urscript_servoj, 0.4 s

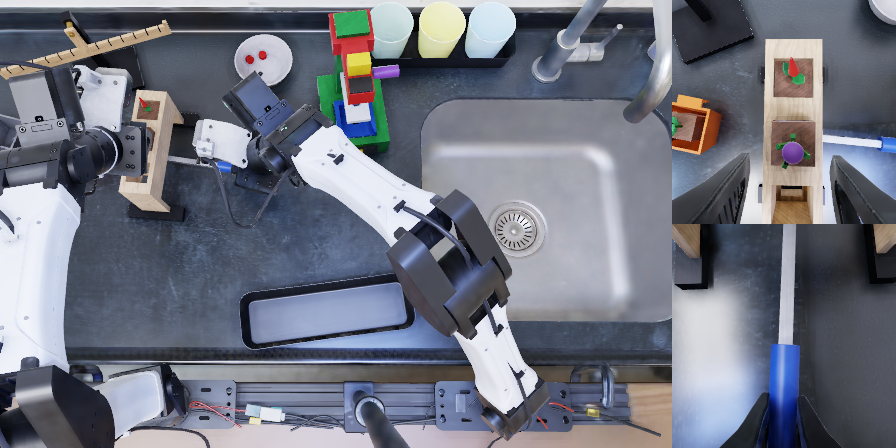R joints 43 127 102 -38 -16 -36, 358 152 54, 10 48 -87, 99 -15 3, 16. L joints 11 82 66 -42 8 15, 365 293 156, 51 -4 -86, -9 -100 -1, 48. Camera 60 0 885, 24 0 -97, 1 -100 0
servoj([0.7542, 2.2224, 1.7830, -0.6694, -0.2745, -0.6280]) # right
rq_move(212) # right
servoj([0.1929, 1.4365, 1.1596, -0.7396, 0.1395, 0.2606]) # left
rq_move(126) # left

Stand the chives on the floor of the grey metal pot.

rq_move(255) # right
servoj([0.1743, 1.4708, 1.1144, -0.6432, 0.1362, 0.2273]) # left
rq_move(125) # left
